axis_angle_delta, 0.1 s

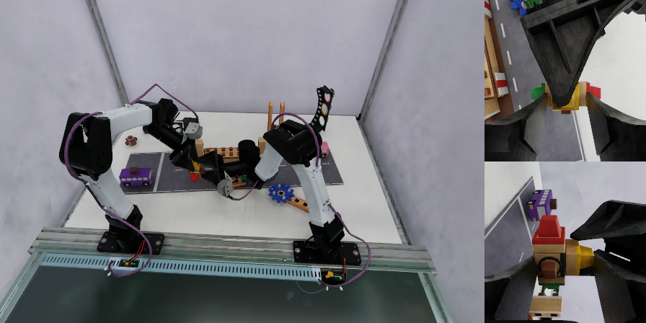R 241 120 113, -25 97 -3, 4 4 100, 63. L 243 131 136, -8 -76 -64, -100 9 2, 47. Camera -459 -83 819, 72 5 -69, 6 -100 -1

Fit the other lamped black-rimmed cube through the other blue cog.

right position: 0.0 -0.1 0.2; rotation: 0.38 -0.92 0.00 0.7; gripper: 2.2
left position: 0.2 1.8 1.8; rotation: -0.35 -0.24 0.90 0.2; gripper: 5.1
